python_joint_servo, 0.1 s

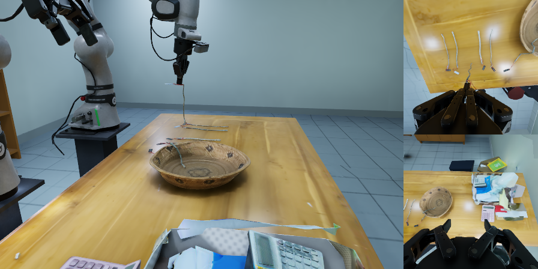R joints -2 -64 -9 -164 -7 126 -6, 342 -362 387, 44 -2 -90, 0 -100 2, 89. L joints 9 -22 -7 -151 0 120 9, 351 328 233, -15 5 -99, -13 -99 -3, 4. Camera 646 -858 391, -16 94 -31, 99 17 0
right.servo_j([-0.029, -1.112, -0.156, -2.859, -0.116, 2.202, -0.110])
right.gripper.move(0.089)
left.servo_j([0.163, -0.391, -0.123, -2.640, 0.006, 2.097, 0.163])
left.gripper.move(0.004)

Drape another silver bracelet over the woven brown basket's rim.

left.servo_j([0.151, -0.383, -0.111, -2.635, -0.020, 2.100, 0.198])
left.gripper.move(0.000)
